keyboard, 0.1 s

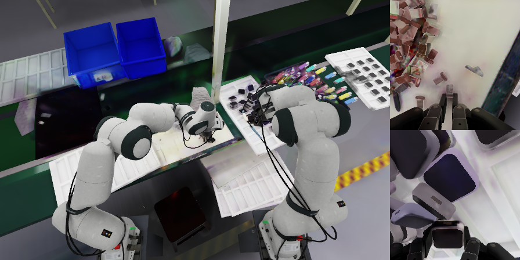R 344 1101 737, -39 87 29, -14 26 -96, 47. L 43 1134 601, 0 100 0, 71 0 -70, 13. Camera 1147, -2 86 51, 100 2 0

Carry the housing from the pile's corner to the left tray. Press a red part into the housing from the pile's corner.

R> d2 r8 s1 x40 L> r8 x13
